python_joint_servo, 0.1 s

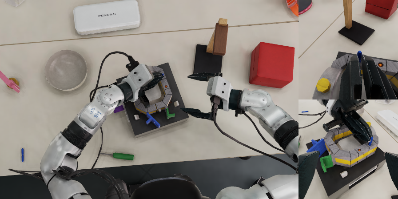R joints -65 -89 77 -7 80 -14 41, 290 -102 152, 33 89 -32, 93 -36 -1, 82. L joints -62 39 -46 5 -52 28 -19, 355 -37 113, 38 -84 -39, -91 -41 0, 5. Camera 93 22 938, 24 -3 -97, -12 -99 0
right.servo_j([-1.138, -1.551, 1.336, -0.127, 1.388, -0.245, 0.710])
right.gripper.move(0.082)
left.servo_j([-1.091, 0.689, -0.810, 0.091, -0.909, 0.483, -0.323])
left.gripper.move(0.005)

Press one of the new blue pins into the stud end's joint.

right.gripper.move(0.083)
left.servo_j([-1.081, 0.691, -0.803, 0.089, -0.899, 0.461, -0.329])
left.gripper.move(0.000)
